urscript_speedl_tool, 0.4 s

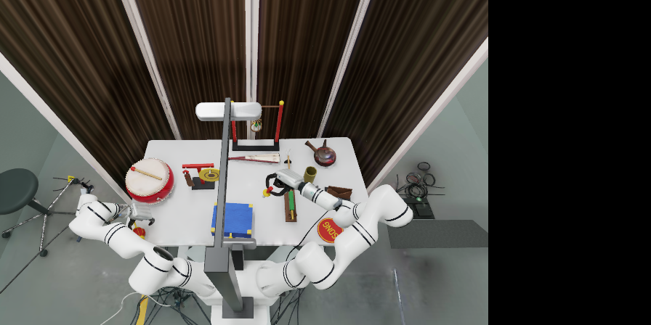R 83 1008 495, -81 50 -32, -46 -19 87, 16, tips -8 97 111, -26 113 143, -23 74 84, -38 78 71, -54 82 61. L -505 1237 427, -28 88 -39, 79 44 42, 75, tips -3 82 132, 10 143 151, 15 79 82, 32 81 74, 49 84 68. Camera 1309, -2 85 53, 100 2 0

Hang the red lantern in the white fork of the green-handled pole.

speedl(in_tool([0.000, 0.000, 0.000, 0.00, 0.00, 0.00]), a=5) # right
rq_move(255) # right
set_thumb([0.000, 0.000, 0.000]) # right
set_index([0.000, 0.000, 0.000]) # right
set_middle([0.000, 0.000, 0.000]) # right
set_ring([0.000, 0.000, 0.000]) # right
set_little([0.000, 0.000, 0.000]) # right
speedl(in_tool([0.000, -0.002, 0.008, 0.03, 0.00, 0.00]), a=5) # left
rq_move(50) # left
set_thumb([0.000, 0.000, 0.000]) # left
set_index([0.000, 0.000, 0.000]) # left
set_middle([0.000, 0.000, 0.000]) # left
set_ring([0.000, 0.000, 0.000]) # left
set_little([0.000, 0.000, 0.000]) # left
